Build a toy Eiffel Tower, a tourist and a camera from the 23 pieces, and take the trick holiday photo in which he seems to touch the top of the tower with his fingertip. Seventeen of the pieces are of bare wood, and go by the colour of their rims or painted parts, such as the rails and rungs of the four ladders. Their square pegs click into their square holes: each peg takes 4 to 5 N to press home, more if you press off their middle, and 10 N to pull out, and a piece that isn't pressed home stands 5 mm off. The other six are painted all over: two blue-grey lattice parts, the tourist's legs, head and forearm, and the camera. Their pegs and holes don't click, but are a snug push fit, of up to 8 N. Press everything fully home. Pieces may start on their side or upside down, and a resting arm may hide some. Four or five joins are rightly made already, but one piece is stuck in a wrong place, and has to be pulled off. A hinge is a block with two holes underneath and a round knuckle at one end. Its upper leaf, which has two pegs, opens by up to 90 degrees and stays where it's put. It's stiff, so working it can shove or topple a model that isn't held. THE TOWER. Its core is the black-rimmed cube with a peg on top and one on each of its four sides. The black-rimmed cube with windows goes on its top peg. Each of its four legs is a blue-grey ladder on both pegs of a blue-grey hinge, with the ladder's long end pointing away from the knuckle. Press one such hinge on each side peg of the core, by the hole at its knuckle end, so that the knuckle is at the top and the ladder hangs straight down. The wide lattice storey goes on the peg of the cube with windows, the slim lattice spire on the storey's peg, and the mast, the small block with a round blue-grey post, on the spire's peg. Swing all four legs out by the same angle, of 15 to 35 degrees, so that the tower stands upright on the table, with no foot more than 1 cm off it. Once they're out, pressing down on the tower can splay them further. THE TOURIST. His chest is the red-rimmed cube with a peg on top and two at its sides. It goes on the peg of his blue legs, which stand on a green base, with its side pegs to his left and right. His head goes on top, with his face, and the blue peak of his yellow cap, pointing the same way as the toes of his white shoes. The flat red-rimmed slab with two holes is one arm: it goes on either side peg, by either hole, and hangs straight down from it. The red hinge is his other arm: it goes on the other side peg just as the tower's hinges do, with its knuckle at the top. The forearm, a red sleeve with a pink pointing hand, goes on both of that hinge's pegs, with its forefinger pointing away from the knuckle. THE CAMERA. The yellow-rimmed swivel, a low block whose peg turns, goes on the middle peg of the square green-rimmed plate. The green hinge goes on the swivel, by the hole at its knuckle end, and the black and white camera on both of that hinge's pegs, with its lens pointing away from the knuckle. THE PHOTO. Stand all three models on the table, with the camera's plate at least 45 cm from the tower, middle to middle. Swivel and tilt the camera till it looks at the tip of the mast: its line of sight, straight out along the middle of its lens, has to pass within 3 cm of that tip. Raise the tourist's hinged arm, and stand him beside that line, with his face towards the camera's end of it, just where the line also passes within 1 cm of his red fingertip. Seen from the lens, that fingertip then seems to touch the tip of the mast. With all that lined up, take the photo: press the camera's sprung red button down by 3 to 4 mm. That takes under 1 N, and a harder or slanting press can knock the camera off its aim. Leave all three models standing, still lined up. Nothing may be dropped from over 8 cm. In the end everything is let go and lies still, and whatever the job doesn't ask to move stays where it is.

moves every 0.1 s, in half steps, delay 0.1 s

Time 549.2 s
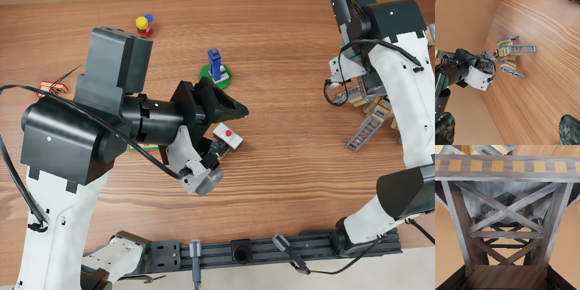C572 R593657338563574522483486598047 L504618292581557512452578460067

R564502473483500485490
R546500483486498487490
R530506491492498488490
R519514496495498489490
